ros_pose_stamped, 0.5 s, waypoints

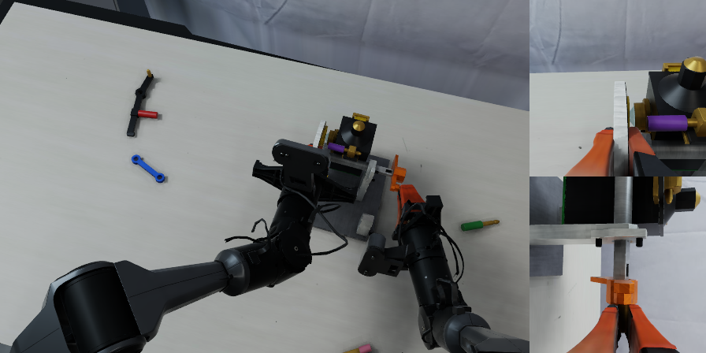R 444 -178 122, 93 31 -22, 24 -1 97, 7. L 467 -14 151, 93 -4 -37, -5 -100 0, 8. Camera 68 -32 895, 41 10 -91, 25 -97 0
right_pose: {position: {x: 0.4438, y: -0.1776, z: 0.1222}, orientation: {x: 0.485, y: 0.614, z: 0.521, w: 0.342}}
right_gripper: {position: 0.0074}
left_pose: {position: {x: 0.4669, y: -0.0140, z: 0.1507}, orientation: {x: 0.828, y: -0.020, z: 0.560, w: 0.013}}
left_gripper: {position: 0.0084}

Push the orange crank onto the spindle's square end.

right_pose: {position: {x: 0.4442, y: -0.1630, z: 0.1241}, orientation: {x: 0.480, y: 0.618, z: 0.525, w: 0.336}}
right_gripper: {position: 0.0000}
left_pose: {position: {x: 0.4622, y: -0.0255, z: 0.1489}, orientation: {x: 0.830, y: -0.031, z: 0.556, w: 0.026}}
left_gripper: {position: 0.0057}
